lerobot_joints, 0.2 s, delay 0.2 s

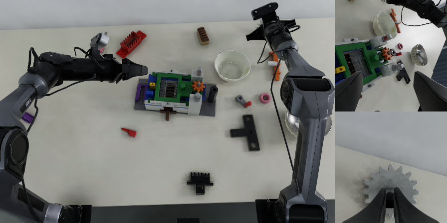R joints -2 146 -114 -32 15 11, 652 -370 57, 75 -19 -64, 9 -93 37, 9. L joints -3 101 -65 -75 60 56, 374 89 217, 24 -85 -48, -42 -53 74, 60. Camera -17 -1 830, 40 1 -92, -2 -100 -2
{"right_j1.pos": -2.1, "right_j2.pos": 146.5, "right_j3.pos": -114.3, "right_j4.pos": -32.5, "right_j5.pos": 14.8, "right_j6.pos": 10.6, "right_grip.pos": 9, "left_j1.pos": -3.1, "left_j2.pos": 100.9, "left_j3.pos": -65.0, "left_j4.pos": -75.2, "left_j5.pos": 60.3, "left_j6.pos": 56.2, "left_grip.pos": 60}

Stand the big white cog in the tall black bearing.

{"right_j1.pos": -2.2, "right_j2.pos": 143.6, "right_j3.pos": -114.7, "right_j4.pos": -26.5, "right_j5.pos": 17.5, "right_j6.pos": 4.8, "right_grip.pos": 0, "left_j1.pos": -3.1, "left_j2.pos": 100.9, "left_j3.pos": -65.0, "left_j4.pos": -75.2, "left_j5.pos": 60.3, "left_j6.pos": 56.2, "left_grip.pos": 60}
